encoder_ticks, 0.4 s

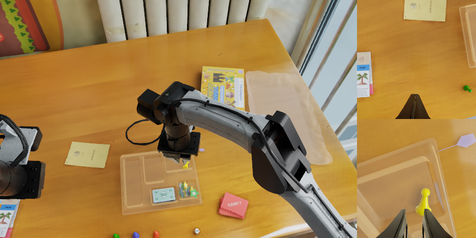R joints 39 143 129 -82 0 63, 359 -25 39, -8 -7 -99, -40 -91 9, 17. L joints 3 78 79 -70 6 17, 295 304 221, 35 -9 -93, -27 -96 0, 0. Camera -34 85 835, 54 -14 -83, -25 -97 0
2489,3677,3513,1120,2051,2760,17,2079,2939,2946,1247,2122,2244,0

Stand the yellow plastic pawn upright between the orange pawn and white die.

2480,3681,3522,1111,2049,2745,16,2079,2939,2946,1247,2122,2244,0
